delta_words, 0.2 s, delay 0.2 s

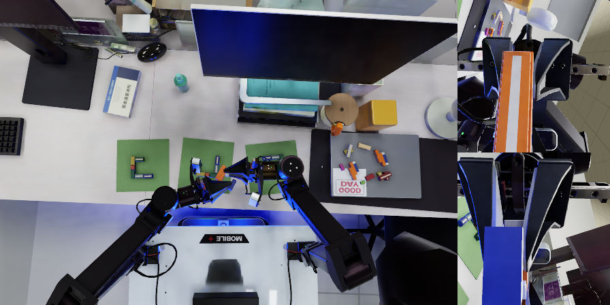R 17 766 15, -100 1 -4, -2 -94 34, 14. L 17 753 -25, 96 9 26, -2 -93 37, 15. Camera 958, 3 100 9, 100 -3 0

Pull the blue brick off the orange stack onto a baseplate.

R right 0 close 14 L left 12 up 10 near 28 tipaway 0 close 2
